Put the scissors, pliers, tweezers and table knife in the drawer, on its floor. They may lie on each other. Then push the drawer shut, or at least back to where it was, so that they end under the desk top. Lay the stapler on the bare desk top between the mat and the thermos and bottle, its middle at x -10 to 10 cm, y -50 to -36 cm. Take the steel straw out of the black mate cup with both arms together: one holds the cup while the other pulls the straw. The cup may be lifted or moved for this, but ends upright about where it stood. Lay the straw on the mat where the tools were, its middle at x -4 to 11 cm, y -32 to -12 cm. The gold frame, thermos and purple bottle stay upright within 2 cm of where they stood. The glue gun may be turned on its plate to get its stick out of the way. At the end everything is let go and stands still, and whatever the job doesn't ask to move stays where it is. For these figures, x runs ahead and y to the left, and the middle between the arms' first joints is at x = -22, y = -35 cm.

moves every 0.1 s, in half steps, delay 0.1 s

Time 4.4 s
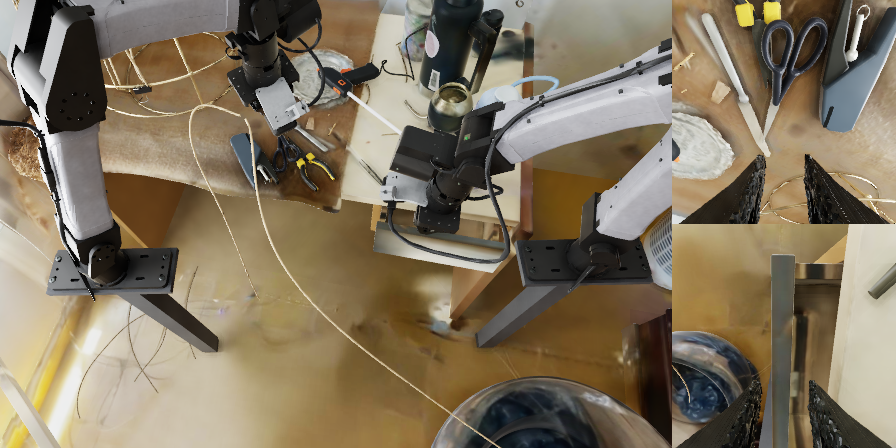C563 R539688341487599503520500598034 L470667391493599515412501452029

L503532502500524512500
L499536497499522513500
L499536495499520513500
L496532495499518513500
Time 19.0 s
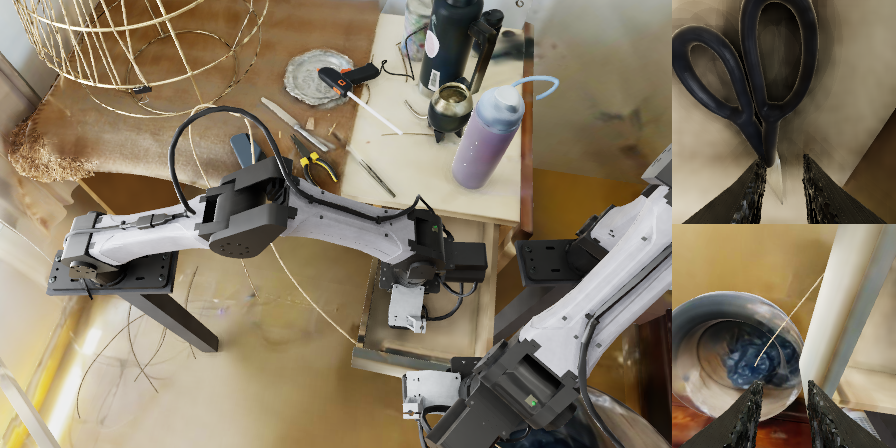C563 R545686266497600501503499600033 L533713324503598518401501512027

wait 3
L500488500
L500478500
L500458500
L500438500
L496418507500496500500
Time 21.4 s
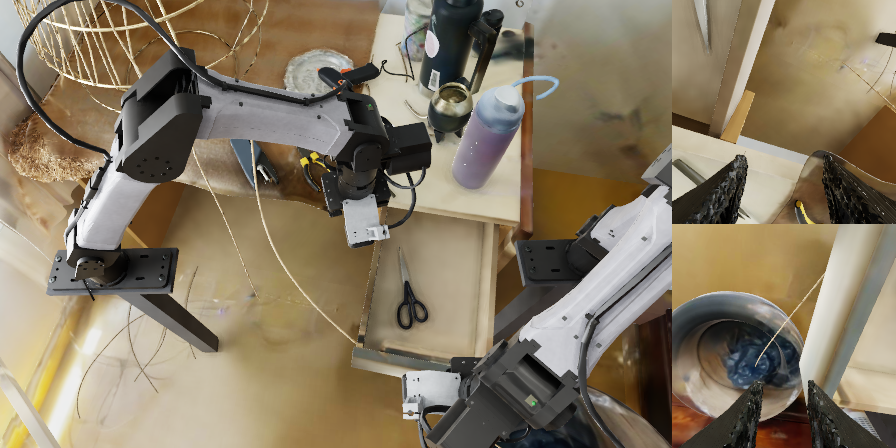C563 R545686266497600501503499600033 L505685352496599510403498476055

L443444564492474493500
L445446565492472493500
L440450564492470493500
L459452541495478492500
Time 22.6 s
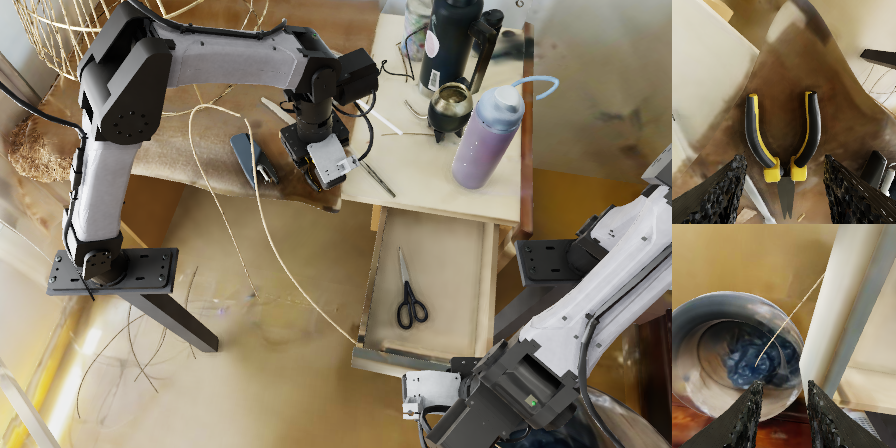C563 R545686266497600501503499600033 L490683372496600501413497451055

L474454517499486495500
L477454514499488495500
L477456512498488496500
L477456512498488496500
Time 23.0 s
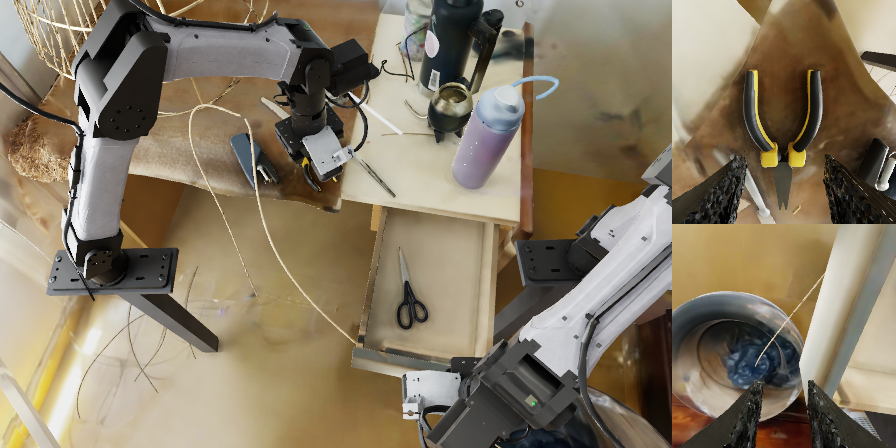C563 R545686266497600501503499600033 L488682375496600500415497447055

L480456506499490497500
L484456504500492496500
L487456502500492496500
L488456500500494496500
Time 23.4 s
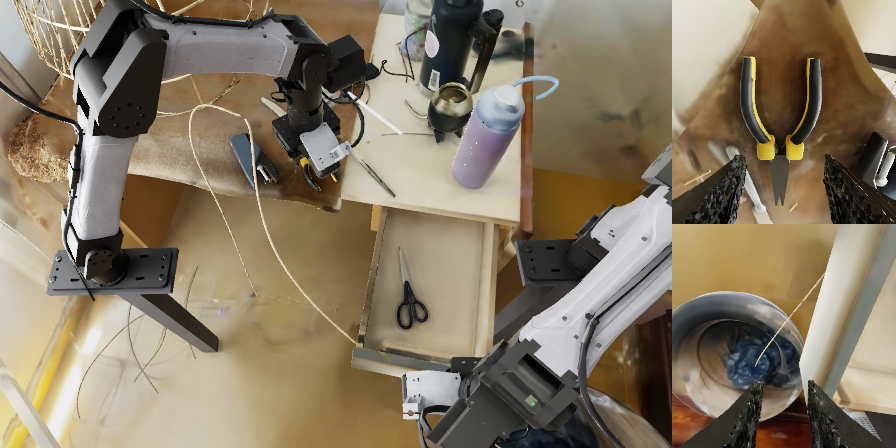C563 R545686266497600501503499600033 L487682376496600499416496446055

L488456500500494496500
L487456502500494496500
L490460501500494496500
L493474500
L496492500
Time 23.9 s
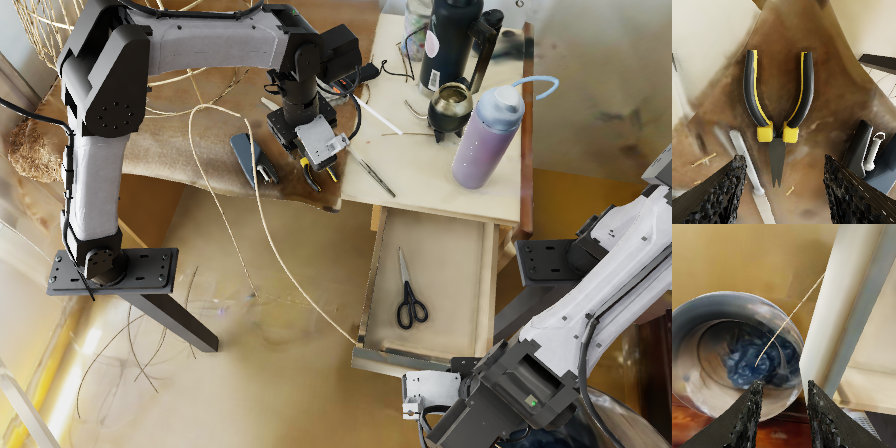C563 R545686266497600501503499600033 L486676376499600499417499445055

hold
hold
L503502502
L503502502
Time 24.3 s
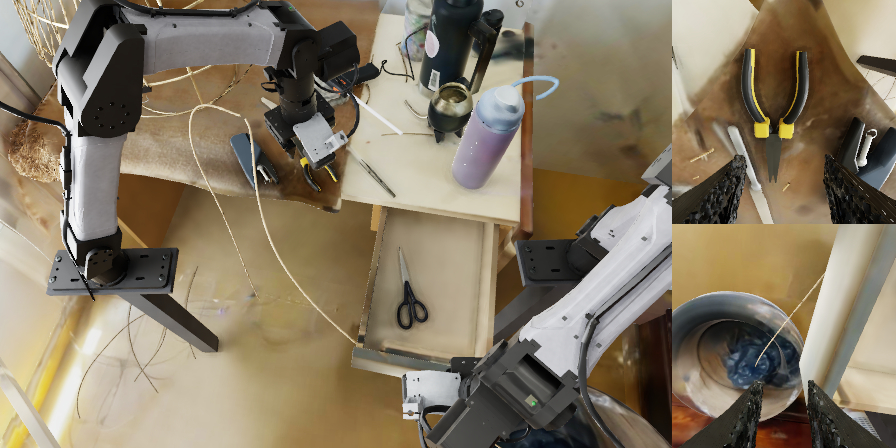C563 R545686266497600501503499600033 L485676376498600499417498444055

L503502502
L503502502
L503502502
L503502502
L503502502
L503502502
L505508503
L506516501502502501500
L508530502502506501500
L512542503502508501500
L512542503500508500500
L511550502499508502500
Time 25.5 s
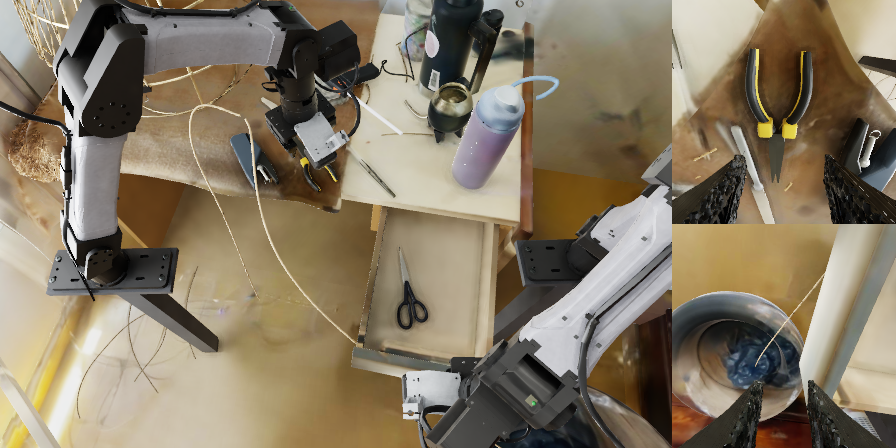C563 R545686266497600501503499600033 L486677376499600499417499444055

L509550501501510503500
L508552498501510503500
L507550497499510502500
L502550497501510503500
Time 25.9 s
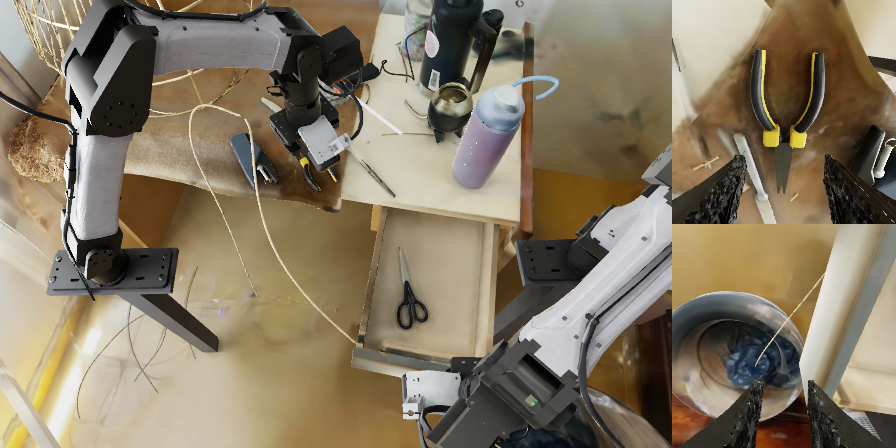C563 R545686266497600501503499600033 L487680377499600499417499444055

L500550496501510503500
L500550496501510503500
L499548497500508504500
L499544497500508504500
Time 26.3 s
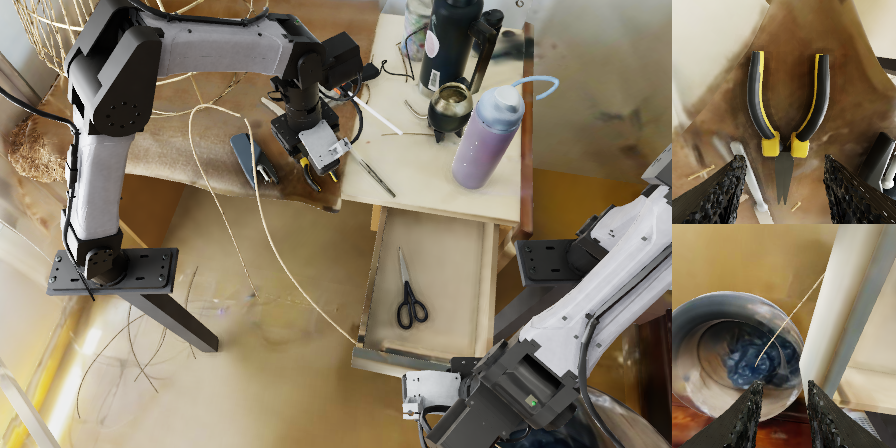C563 R545686266497600501503499600033 L487683377500600499417499444055

L499538497500508504500
L498534496501508503500
L498532496501508503500
L498532496501508503500
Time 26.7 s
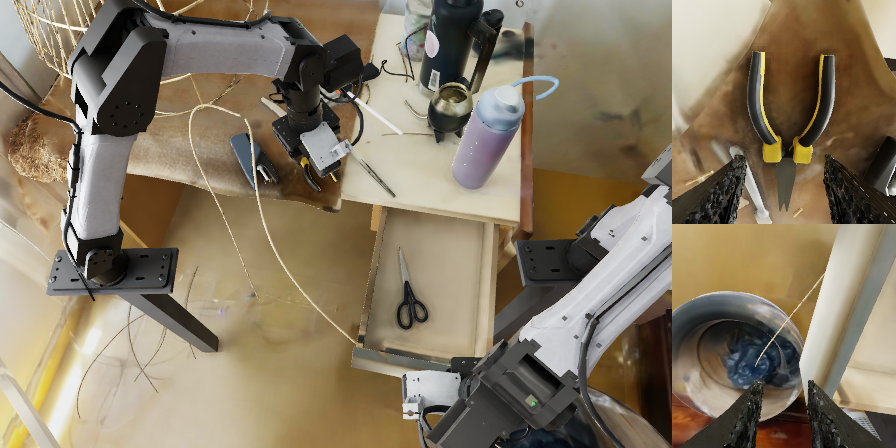C563 R545686266497600501503499600033 L487684377499600499417499444055

L499530495501508503500
L498526496500508504500
L499518497501506503500
L500508500
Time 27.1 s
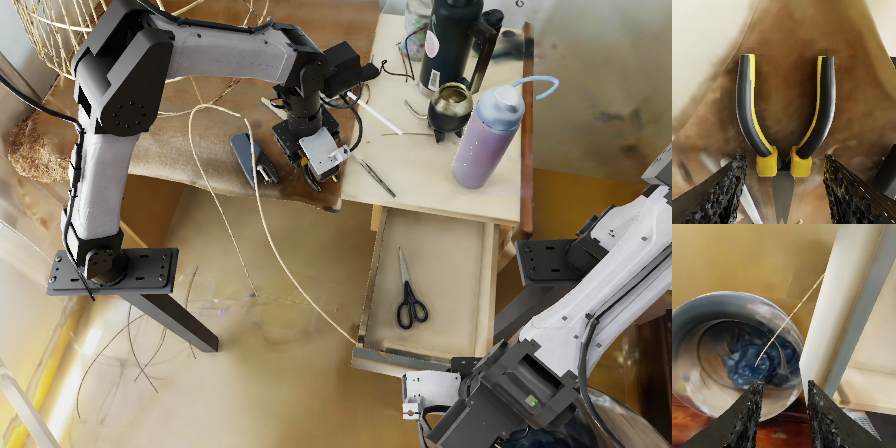C563 R545686266497600501503499600033 L487688377498600499415498447055

hold
hold
hold
hold
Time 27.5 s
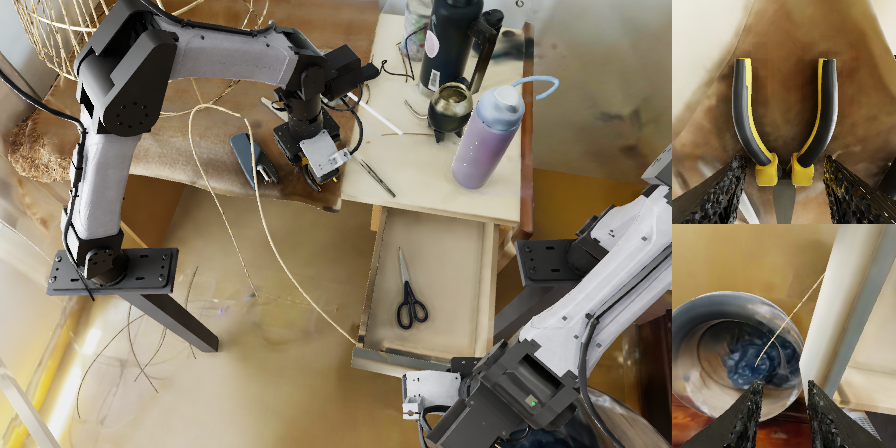C563 R545686266497600501503499600033 L487688376498600499415498448055

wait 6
L500498500500498500460
L500496500500500500460
L501496498500500500464
L498498496497500501467
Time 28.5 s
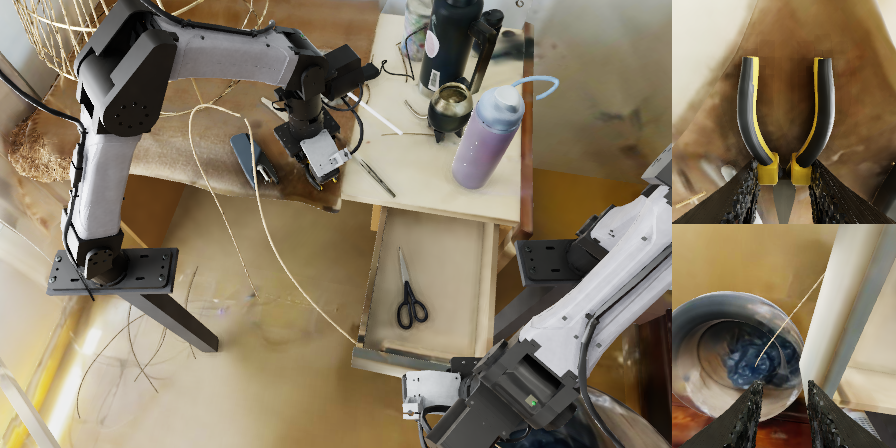C563 R545686266497600501503499600033 L488688377499600500415499448034

L498498496497500501467
L497498498499498502467
L497492498
L497488498
L499476497
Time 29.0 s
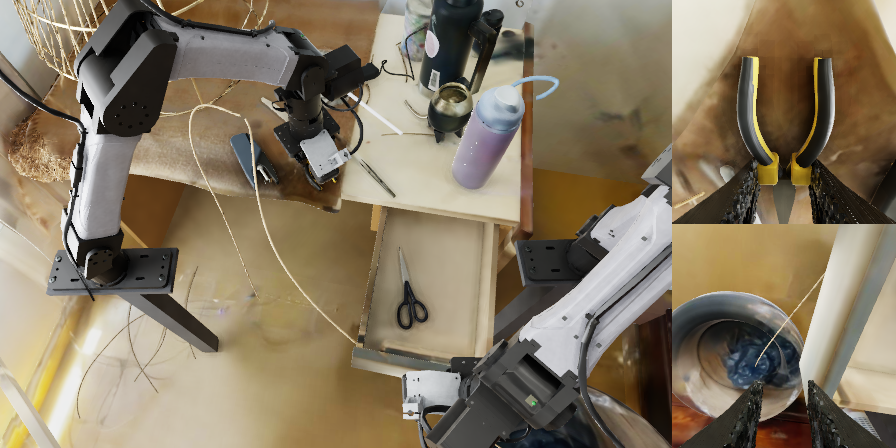C563 R545686266497600501503499600033 L487688376498600499415498448034

L503466499
L513450498
L522436499
L533426496
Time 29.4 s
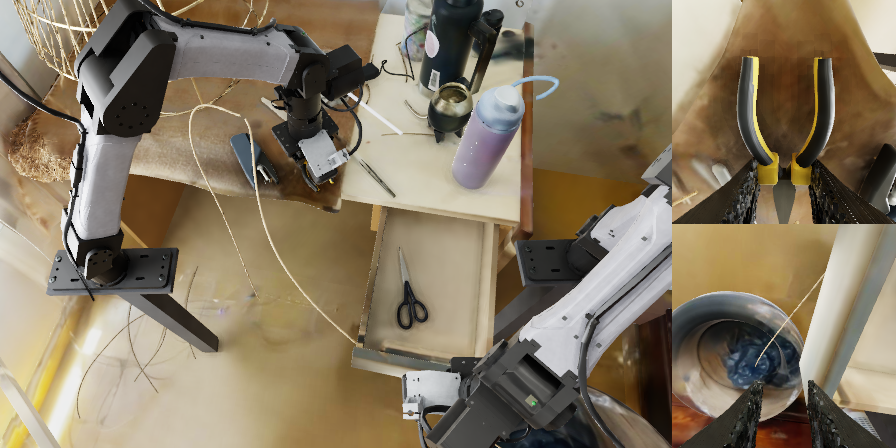C563 R545686266497600501503499600033 L487685376496600498414496449034

L536424491
L525440494
L512462496
L497484498497494501490
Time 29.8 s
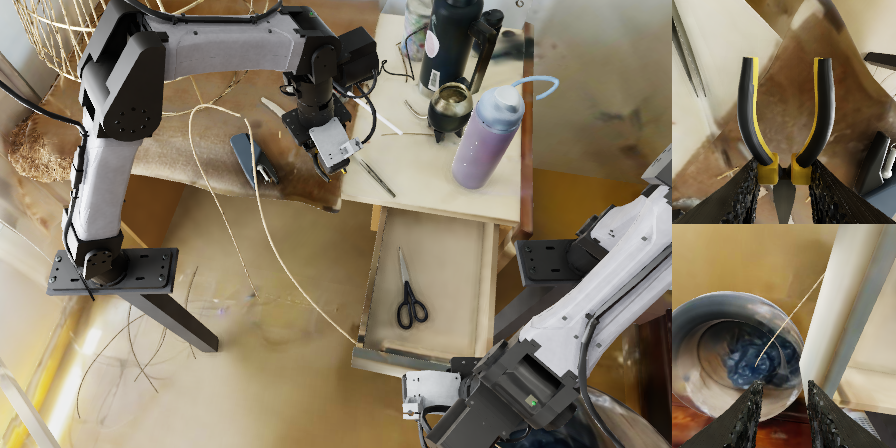C563 R545686266497600501503499600033 L492677375498600500414499450034

L497488501
L502488504
L504488505
L506488506
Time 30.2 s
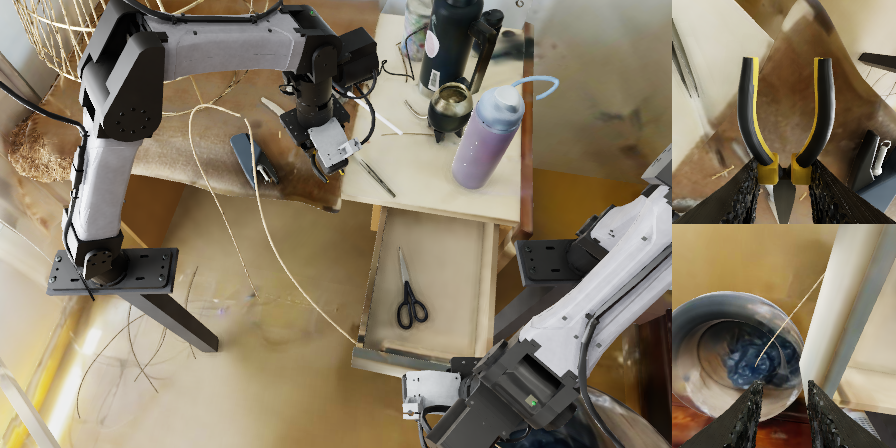C563 R545686266497600501503499600033 L491676374497600499414496449034

L507490504
L504496500
hold
L514500485499502497490
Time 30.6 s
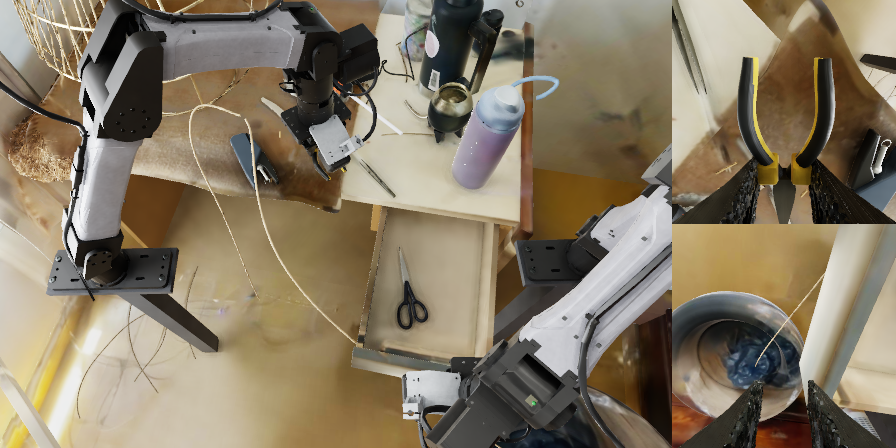C563 R545686266497600501503499600033 L492676374497600499415498448034

L526500472500504496490
L543502456501504494490
L559504440503508490490
L570506435504508489490
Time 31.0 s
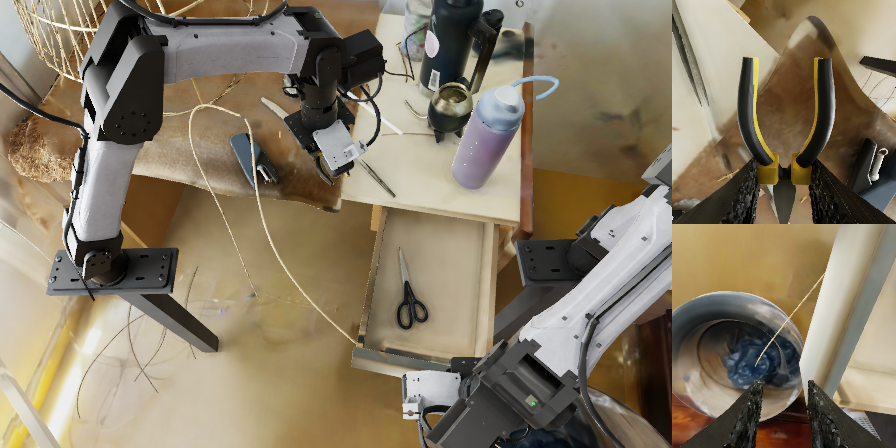C563 R545686266497600501503499600033 L495675369498600500414498450034

L574508439504506486490
L577510446505504484490
L579514447505504484490
L580522445504504486490
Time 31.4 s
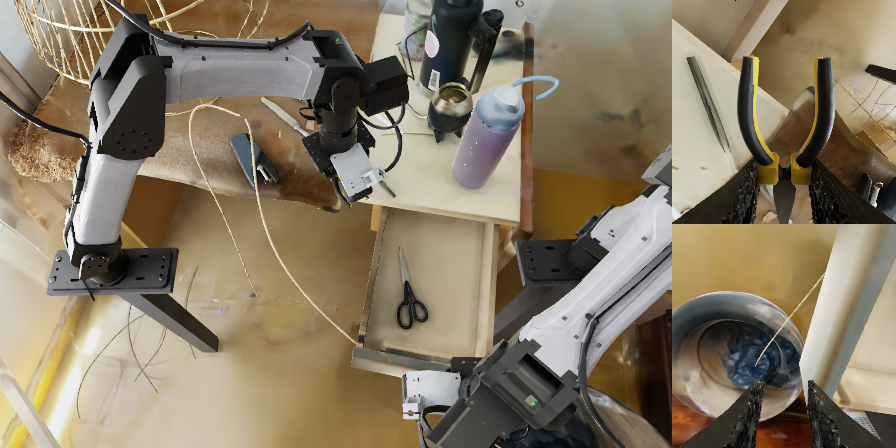C563 R545686266497600501503499600033 L504674358502600502411503454034

L578524444503504488490
L580528445503504488490
L579528447504504486490
L579534447504502486490
